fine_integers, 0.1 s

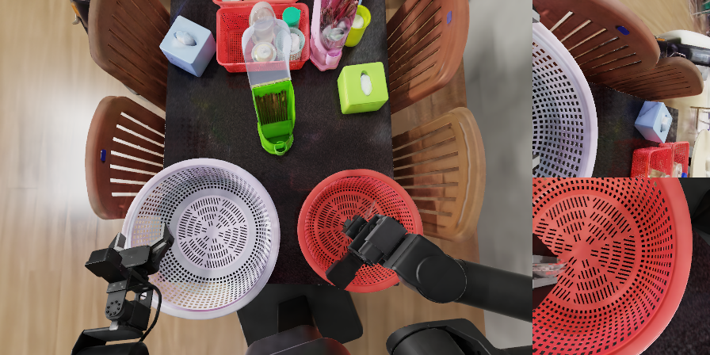R 168 -266 179, 3 -1 -100, 87 50 2, 13. L 361 228 258, 80 -11 -59, -13 -99 1, 107. Camera 288 -104 937, 12 1 -99, -34 -94 -5
16805,-26639,17915,15631,26908,86,1297,36075,22791,25798,27305,-1741,13935,10660

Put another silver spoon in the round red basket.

15526,-25683,13338,15440,27122,-289,648,36075,22791,25798,27305,-1741,13935,10660
